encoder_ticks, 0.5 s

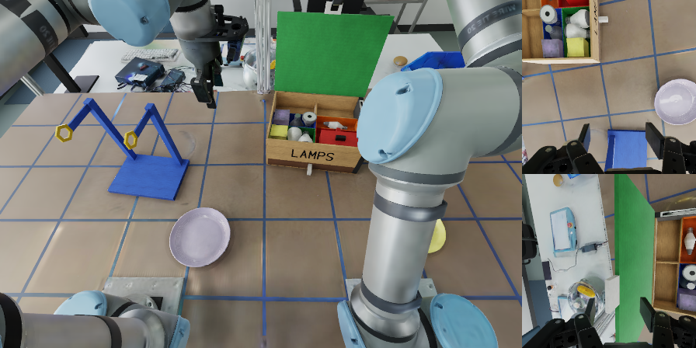R joints 93 -55 35 -94 -95 -259, 806 -208 469, 42 -5 -91, -90 13 -42, 60. L joints -104 -89 -86 -87 91 -277, 477 122 388, 12 -2 -99, -98 14 -13, 70. Camera 1 -5 750, 55 3 -83, 1 -100 -2
3104,1417,2441,975,970,-902,60,864,1036,1064,1058,3086,-1099,70

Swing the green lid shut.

3101,1430,2482,921,971,-905,58,863,1036,1062,1059,3086,-1099,70
